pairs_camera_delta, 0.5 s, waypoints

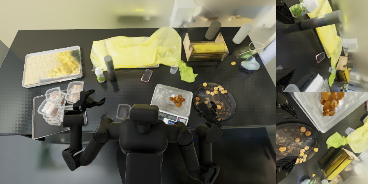R 517 109 1150, 18 -33 93, 74 -57 -35, 91. L -299 17 1191, 52 -43 74, 81 53 -25, 105. Camera 1327, 1 -46 -89

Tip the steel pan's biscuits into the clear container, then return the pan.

R: position x=-44 y=+33 z=+51 rotation rx=+5.0 ry=+11.8 rz=-39.6 grip=-26 | L: position x=-19 y=+52 z=+7 rotation rx=-12.9 ry=+3.7 rz=+23.7
